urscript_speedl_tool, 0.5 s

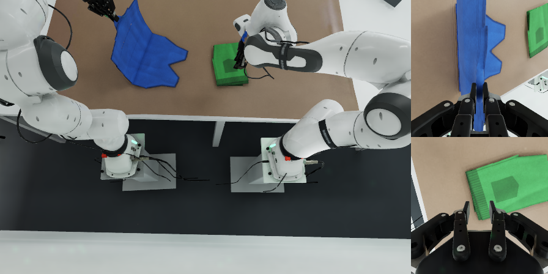R 148 891 588, -21 98 3, 14 0 99, 36. L -367 792 730, 47 88 -12, 85 -48 -20, 11. Camera 1055, 1 96 27, 100 -1 0

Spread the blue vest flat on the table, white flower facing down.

speedl(in_tool([0.000, 0.000, 0.000, 0.00, 0.00, 0.00]), a=5) # right
rq_move(149) # right
speedl(in_tool([-0.001, -0.140, -0.010, -0.12, -0.01, 0.01]), a=5) # left
rq_move(254) # left
